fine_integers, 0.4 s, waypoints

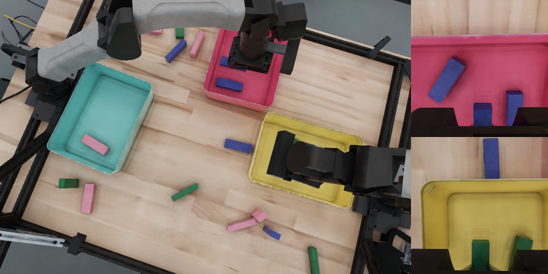R -17 -216 49, 1 31 -95, 100 1 2, 20. L 208 25 47, 4 -9 -99, -100 -4 -4, 21. Camera -119 1 710, 16 5 -99, 31 -95 0
-1711,-21602,4868,-20460,-20731,-3394,2025,20799,2469,4733,22287,-21523,1439,2070

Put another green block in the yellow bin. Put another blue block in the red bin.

-2167,-22070,3042,-20158,-20923,-3091,0,20578,2181,3038,22341,-21399,1376,0
